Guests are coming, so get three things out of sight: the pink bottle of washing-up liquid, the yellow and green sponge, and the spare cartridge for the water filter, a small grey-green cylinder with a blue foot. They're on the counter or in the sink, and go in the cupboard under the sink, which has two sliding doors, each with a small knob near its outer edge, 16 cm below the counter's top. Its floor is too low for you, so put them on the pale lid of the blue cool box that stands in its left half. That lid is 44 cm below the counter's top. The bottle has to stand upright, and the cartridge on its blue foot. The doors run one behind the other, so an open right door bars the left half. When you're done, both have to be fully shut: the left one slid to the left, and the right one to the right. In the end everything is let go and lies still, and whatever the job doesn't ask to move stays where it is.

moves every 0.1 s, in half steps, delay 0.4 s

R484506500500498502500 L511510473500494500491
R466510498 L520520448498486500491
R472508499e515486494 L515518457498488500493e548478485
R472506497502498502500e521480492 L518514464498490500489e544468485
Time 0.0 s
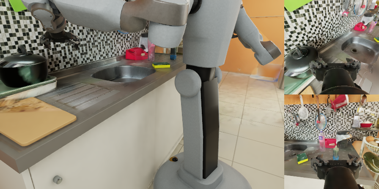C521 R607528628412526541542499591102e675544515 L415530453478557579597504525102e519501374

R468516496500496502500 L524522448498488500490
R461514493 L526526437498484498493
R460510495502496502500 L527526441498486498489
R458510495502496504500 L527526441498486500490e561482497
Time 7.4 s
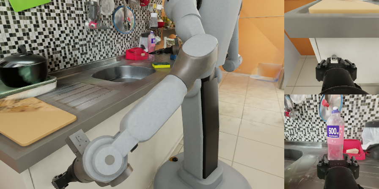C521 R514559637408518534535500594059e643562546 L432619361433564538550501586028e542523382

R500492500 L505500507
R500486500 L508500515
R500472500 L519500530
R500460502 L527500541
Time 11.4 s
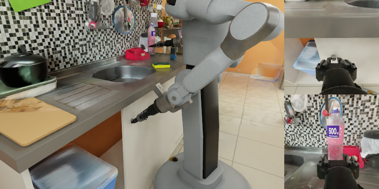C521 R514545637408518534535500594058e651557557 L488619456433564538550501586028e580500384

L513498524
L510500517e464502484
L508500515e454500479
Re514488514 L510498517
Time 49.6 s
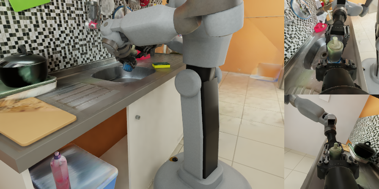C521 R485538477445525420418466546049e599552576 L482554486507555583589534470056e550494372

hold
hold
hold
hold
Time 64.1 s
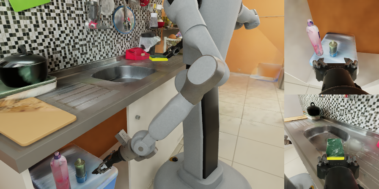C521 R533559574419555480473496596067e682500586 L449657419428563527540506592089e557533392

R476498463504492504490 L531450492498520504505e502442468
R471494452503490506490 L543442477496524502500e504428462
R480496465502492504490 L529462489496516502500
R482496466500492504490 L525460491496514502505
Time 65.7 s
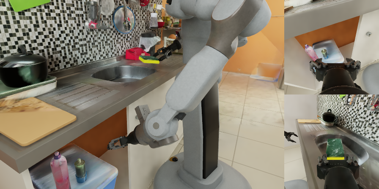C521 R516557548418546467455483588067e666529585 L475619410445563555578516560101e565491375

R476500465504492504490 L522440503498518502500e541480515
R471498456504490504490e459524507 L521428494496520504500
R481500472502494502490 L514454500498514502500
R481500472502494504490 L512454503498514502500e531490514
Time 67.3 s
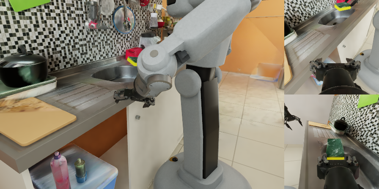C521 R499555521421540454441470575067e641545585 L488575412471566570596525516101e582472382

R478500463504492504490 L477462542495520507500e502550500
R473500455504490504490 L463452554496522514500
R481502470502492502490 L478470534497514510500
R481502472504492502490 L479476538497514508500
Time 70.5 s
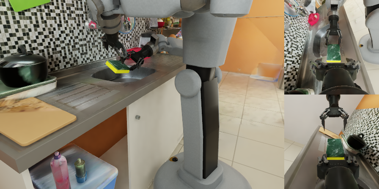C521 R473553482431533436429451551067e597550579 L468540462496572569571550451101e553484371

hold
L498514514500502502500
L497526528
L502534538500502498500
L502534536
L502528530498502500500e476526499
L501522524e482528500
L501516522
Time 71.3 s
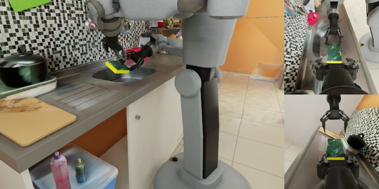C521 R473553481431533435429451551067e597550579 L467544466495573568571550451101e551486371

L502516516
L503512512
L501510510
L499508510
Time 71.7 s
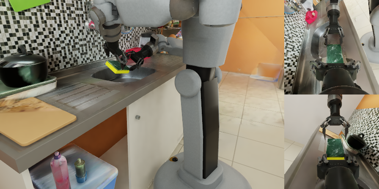C521 R473553481431533435429451551067e597550579 L467549471496574567570550449101e547489371

L501508508
L501508508
L501510510
L501506506502500500460
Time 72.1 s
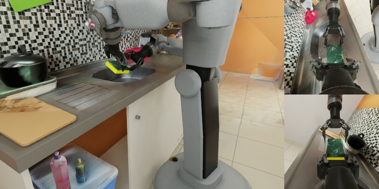C521 R473553481431533435429451551067e597550579 L467551473496574567570550449101e545490371

L502502502502500498460
L500500500500500500460
L500498502500500500460
R502498498 L500498502500500500460
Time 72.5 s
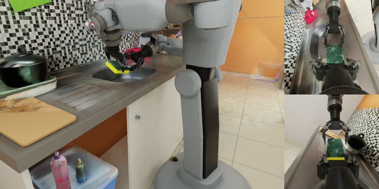C521 R473553481431533435429451551067e597550579 L467553475496574568570550450092e544490371

L500498502502500500460
L500498502502500500460
hold
hold
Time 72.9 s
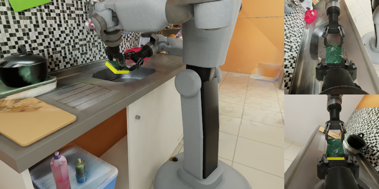C521 R473553482431533436429451551067e597550579 L467553475496574567570550449067e544491371

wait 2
R500498498500498500532
R500500498500498500532
R500500498500500500527
R498504504502502500510 L502504496
R498502504 L502504496
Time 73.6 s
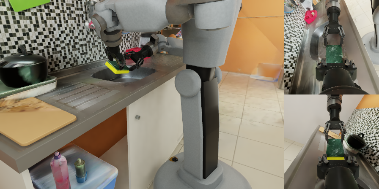C521 R473553482431533436429450550070e597550579 L467553475496573568570550450067e544491371

L500504498
hold
hold
R516492520500500500505
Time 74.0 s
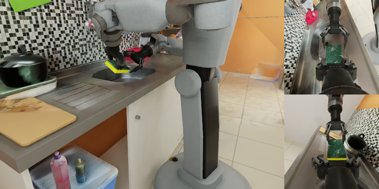C521 R474553481431533435429450550097e598549580 L467552475496573568570551450067e544491371

R534484536500500500505
R547476548
R551472546
R543476541
R543476541 L510504481498498496490
R549474544 L521508462499494494490
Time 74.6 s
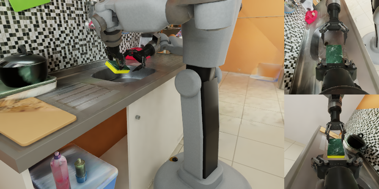C521 R479551487431533435429451550101e603548583 L467553475496573568570551450067e544491371

R549474546 L521510456501492494490
R549476546 L528512451501492494490
R549476546e567486512 L535514442499490492490e569498514
R549476546e568486508 L535516440499490490490e567496516
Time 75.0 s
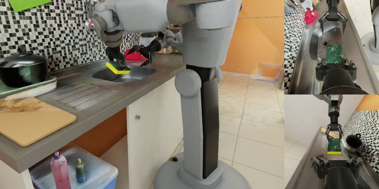C521 R488546495431533435429451550101e614545589 L469554472497574568572548451067e548490371

R529484526 L533514441501490490490
R511494509 L533514437499490490490
R504498498 L534516435499490490490
L523510460501492494490
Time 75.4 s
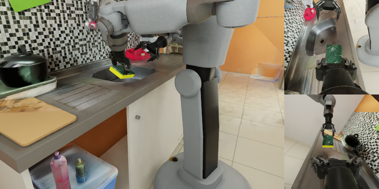C521 R498542505431533435429451550101e624541593 L476557461496574567578544455067e561488374

L523510458499492494490
L532512449499492492490
L538516436499490490490
L523510458501494494490
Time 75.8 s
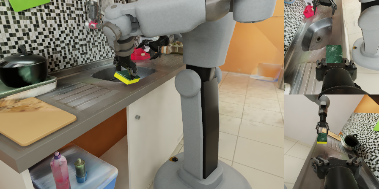C521 R499541506431533435429450550101e628541593 L482560449497575567583539460067e571485377

L523512458499494494490
L532516449499492490490
L537520438497490488490
L523512458499494494490
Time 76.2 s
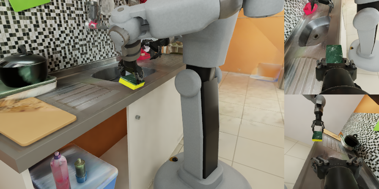C521 R499541506431533435429450550101e628541593 L488562439498575566587534464067e578482380

L520524464499492494490
L523540460499490492490
L528550451499488490490e504494502
L515530472501492494490e498486498
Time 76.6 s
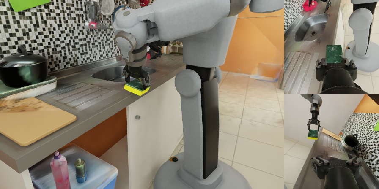C521 R499541506431533435429450550101e628541593 L494565430499576565590528468067e581480382

L505540478499490494490
L496558483500486496490
L496570483502482496490
L497544490500488498490e494512497
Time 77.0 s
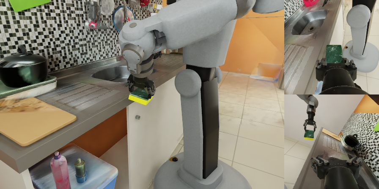C521 R499541506431533435429450550101e628541593 L499573422499576564594523474067e583481383

L491544493500488498490e487510492
L487560490500486496490
L485572494505482495490
L488546497502486498490
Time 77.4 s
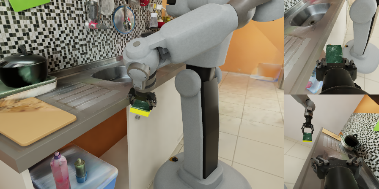C521 R499541506431533435429450550101e628541593 L498584420495576564596521483067e582486382

L486546496502486498490
L480558500502482498490e483522494
L475570503502480498490e475526491
L488546499502488498490
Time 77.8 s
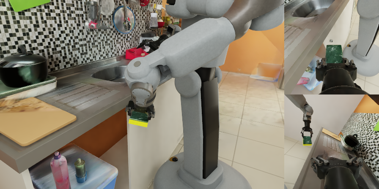C521 R499541506431533435429450550101e628541593 L496596418491576564598518492067e580491382

L483544504502486498490
L471556505502482498490
L468566512504480496490e470534495
L479544504502486498490e471508489
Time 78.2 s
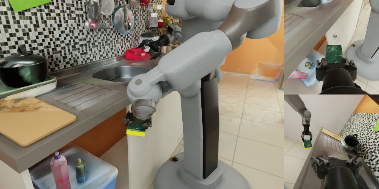C521 R499541506431533435429450550101e628541593 L492607418485576564599517503067e577497381

L481542506502486498490
L471554511504480498490
L464562518504478498490
L477542509502486498490e474518495
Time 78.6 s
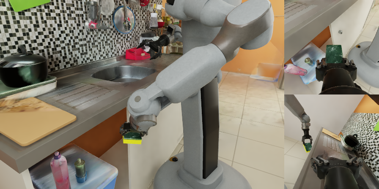C521 R499541506431533435429450550101e628541593 L487618419478575563598516515067e574504382

L475540511504486498490e470516495
L468550512502482496490
L463560520504478496490
L472536515504486498490
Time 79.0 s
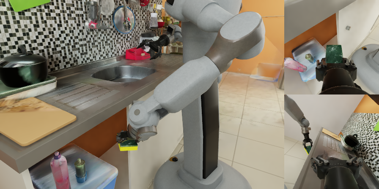C521 R499541506431533435429450550101e628541593 L481628422471574561595514528067e571511383

L472538513504484498490
L464548516504480498490e477534509
L458556529506478499490e472542515
L474538515502486498490
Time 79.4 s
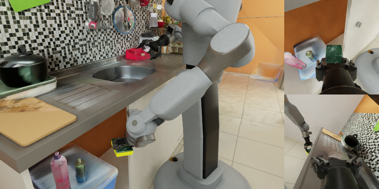C521 R499541506431533435429450550101e628541593 L475637425466573559592511539067e566517384

L472536517502484498490
L462546518504480498490
L456552531506478499490
L472536517502484498490e478526514
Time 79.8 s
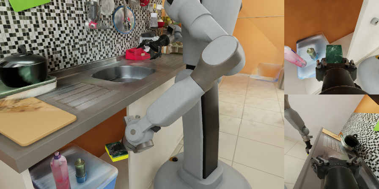C521 R499541506431533435429450550101e628541593 L469646429460572556586509550067e562525387

L472536517504484498490e475524511
L464546518504482498490
L458554529504480496490
L472534519502486498490
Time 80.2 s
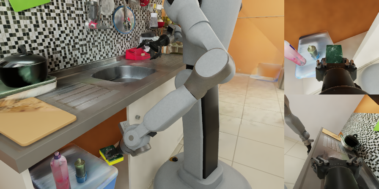C521 R499541506431533435429450550101e628541593 L461655433453571552579507561067e559534392

L472536517504486498490
L466548518504482498490
L465546524504482498490
L472544519502484498490e466530528
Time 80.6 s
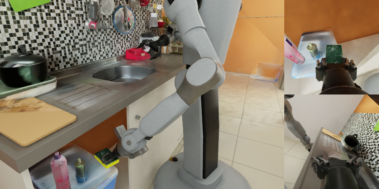C521 R499541506431533435429450550101e628541593 L454663437448571548572505570067e554541398

L474546513502486498490e463526526
L478536514502492498490
L483530508502494498490
L488528503502494500490
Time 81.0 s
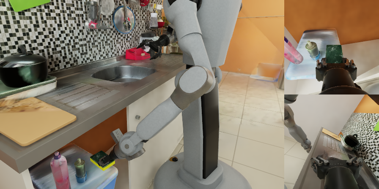C521 R499541506431533435429450550101e628541593 L448672440444570543563503578067e550547404

L489526507
L494522503
L496518502
L496514502
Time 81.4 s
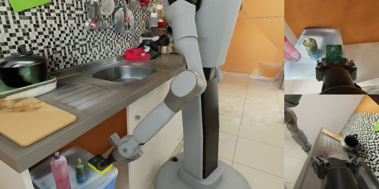C521 R499541506431533435429450550101e628541593 L444678442442570542559501581067e544551408

L496512504
L496510504500498500490
L496510502e486500498
L498510502e484500498
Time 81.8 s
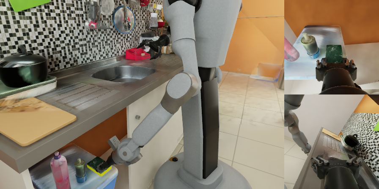C521 R499541506431533435429450550101e628541593 L443682443442570541558501581067e541554411

L498508502
L496504502
L496500502
L496498502
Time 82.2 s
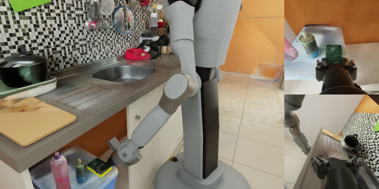C521 R499541506431533435429450550101e628541593 L443684443442570541558501581067e539554412

hold
hold
hold
hold
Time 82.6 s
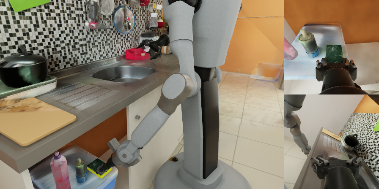C521 R499541506431533435429450550101e628541593 L443685443442570541558501582067e538554413

hold
hold
hold
L500500500500500500524
L500500500500500500524
L500500500500500500521
L500500500500500500506
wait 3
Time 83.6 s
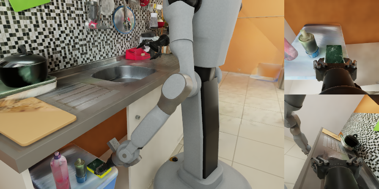C521 R499541506431533435429450550101e628541593 L443685443442570541558501582089e538554412

L517480490
L533460478
L555442464
L560428467
L568418474500500502494
L569414480502500502494
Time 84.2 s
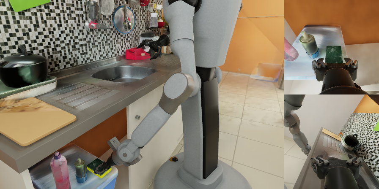C521 R499541506431533435429450550101e628541593 L446681441442570541558501582089e543551409

L572412486502500502488e571416444
L570412488500500504492e561408445
L576412503502500502488
L577412511504500502492
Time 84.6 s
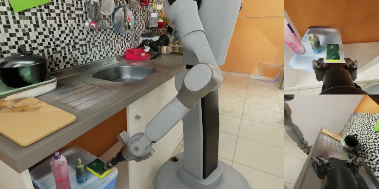C521 R499541506431533435429450550101e628541593 L459667435441570540557501582085e558539398

L572412524502498504488e548408469
L565412532502498504491e534404468
L568412556504500502487
L562414556504498502491
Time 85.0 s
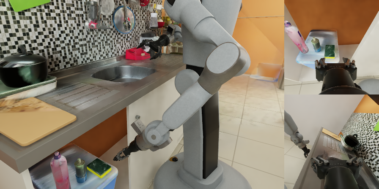C521 R499541506431533435429450550101e628541593 L474650433439569540556501583072e572522390

L562414558506498503495e524418487
L558412551504498502500e509412479
L564412552504498500500
L562410554504496502500
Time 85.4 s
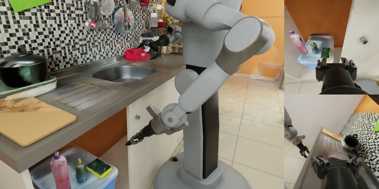C521 R499541506431533435429450550101e628541593 L487633441437567539554502584058e580505386

L546426556504496502500e503438494
L531440560504496502500e480460482
L515464542
L508486517
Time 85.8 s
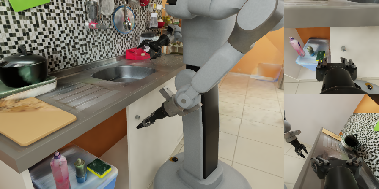C521 R499541506431533435429450550101e628541593 L499616450434565538552502586057e585491385

hold
L502500496
L502500496
hold
